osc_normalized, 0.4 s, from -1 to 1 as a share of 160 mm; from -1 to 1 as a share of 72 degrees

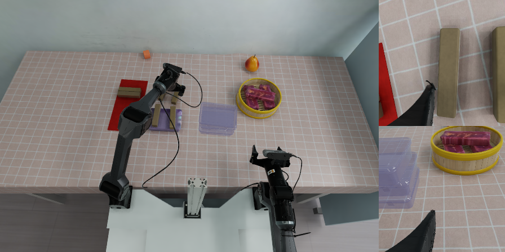R 169 -305 124, 91 -3 -40, -6 -100 -5, 100. L 515 120 68, 38 9 -92, -27 -94 -21, 98. Camera -183 18 999, 46 0 -89, 1 -100 1

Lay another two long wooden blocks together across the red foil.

[0.000, 0.000, 0.000, 0.000, 0.000, 0.000, -1.00, 0.053, 0.030, -0.185, -0.002, 0.011, -0.005, -0.97]
